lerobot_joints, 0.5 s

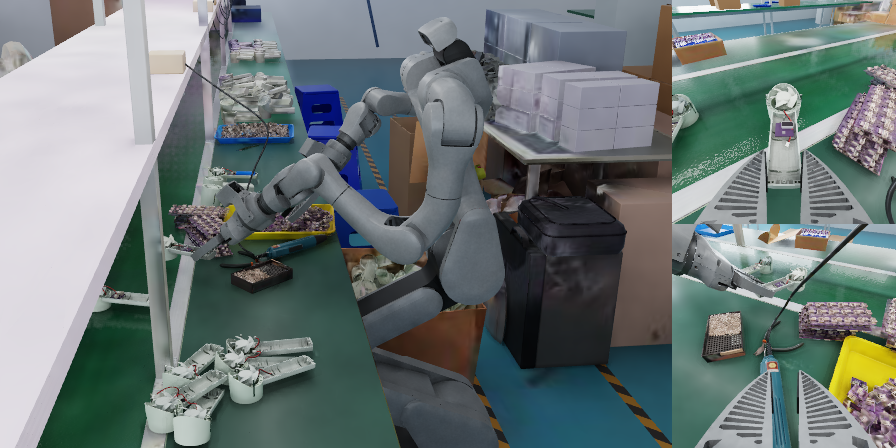R joints -136 -37 49 -160 54 -55 7, 184 -260 107, 64 28 -72, 43 -90 2, 33. L joints 66 -5 31 -122 4 77 -1, 410 -95 72, 67 -38 -63, -49 -87 0, 46. Base. Camera 254 1779 822, -9 -94 -34, -100 10 0
{"right_j1.pos": -136.2, "right_j2.pos": -37.4, "right_j3.pos": 49.2, "right_j4.pos": -159.7, "right_j5.pos": 53.6, "right_j6.pos": -54.5, "right_j7.pos": 6.8, "right_grip.pos": 27, "left_j1.pos": 66.3, "left_j2.pos": -4.8, "left_j3.pos": 30.9, "left_j4.pos": -121.7, "left_j5.pos": 4.1, "left_j6.pos": 76.5, "left_j7.pos": -1.2, "left_grip.pos": 38, "forward.pos": 0.0, "left.pos": 0.0, "turn_left.pos": 0.0}

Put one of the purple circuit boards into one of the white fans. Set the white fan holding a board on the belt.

{"right_j1.pos": -113.2, "right_j2.pos": -35.0, "right_j3.pos": 43.3, "right_j4.pos": -148.1, "right_j5.pos": 82.6, "right_j6.pos": -72.8, "right_j7.pos": -28.8, "right_grip.pos": 29, "left_j1.pos": 44.9, "left_j2.pos": -14.0, "left_j3.pos": 27.4, "left_j4.pos": -86.5, "left_j5.pos": 1.9, "left_j6.pos": 66.1, "left_j7.pos": -2.5, "left_grip.pos": 1, "forward.pos": 0.0, "left.pos": 0.0, "turn_left.pos": -0.2}
